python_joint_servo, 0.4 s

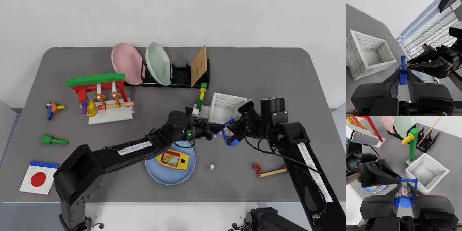R joints 4 70 64 -50 -26 -23, 305 -211 192, 43 43 -79, 60 -79 -11, 14. L joints -51 113 70 29 25 -44, 308 -178 176, 26 -94 -22, -56 -33 76, 14. Camera -3 -9 880, 45 -1 -89, 0 -100 1
right.servo_j([0.073, 1.229, 1.119, -0.876, -0.451, -0.406])
right.gripper.move(0.014)
left.servo_j([-0.882, 1.965, 1.216, 0.515, 0.433, -0.770])
left.gripper.move(0.014)

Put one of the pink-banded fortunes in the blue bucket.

right.servo_j([0.079, 1.233, 1.116, -0.897, -0.423, -0.405])
right.gripper.move(0.000)
left.gripper.move(0.000)
